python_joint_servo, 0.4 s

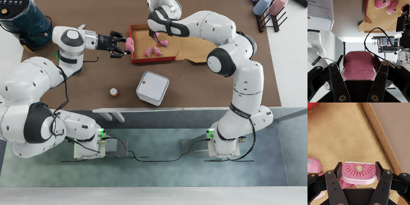R joints 18 39 19 -81 -11 123 -26, 617 4 54, 3 9 -100, 91 -42 -1, 64. L joints -17 -25 4 -150 -76 115 -60, 392 137 246, 6 -91 -40, 100 6 1, 64. Camera -156 16 1131, 27 0 -96, -1 -100 0
right.servo_j([0.306, 0.678, 0.340, -1.408, -0.195, 2.141, -0.459])
right.gripper.move(0.064)
left.servo_j([-0.296, -0.431, 0.075, -2.618, -1.332, 2.007, -1.041])
left.gripper.move(0.064)

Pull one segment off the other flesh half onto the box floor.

right.servo_j([0.316, 0.727, 0.330, -1.404, -0.222, 2.172, -0.446])
right.gripper.move(0.024)
left.gripper.move(0.024)
